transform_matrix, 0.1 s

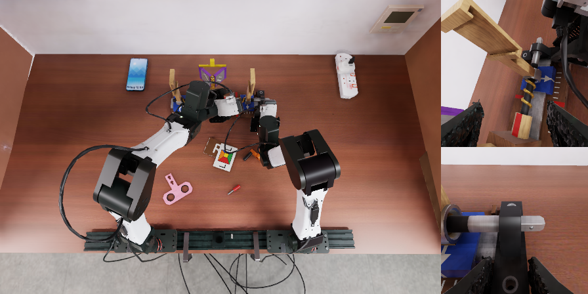R 477 -156 38, 92 -1 -38, 0 -100 2, 26. L 455 -27 154, 57 -66 -49, -78 -24 -58, 51. Camera 38 5 903, 31 0 -95, 0 -100 0
right matrix: 0.385 -0.002 0.923 0.477 0.013 -1.000 -0.008 -0.156 0.923 0.015 -0.385 0.038; gripper: 0.026
left matrix: -0.258 -0.780 0.570 0.455 -0.713 -0.244 -0.657 -0.027 0.652 -0.576 -0.493 0.154; gripper: 0.051

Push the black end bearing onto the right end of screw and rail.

right matrix: 0.382 0.042 0.923 0.476 0.019 -0.999 0.038 -0.140 0.924 0.003 -0.383 0.041; gripper: 0.000
left matrix: -0.259 -0.780 0.570 0.455 -0.712 -0.244 -0.658 -0.027 0.652 -0.576 -0.492 0.154; gripper: 0.052
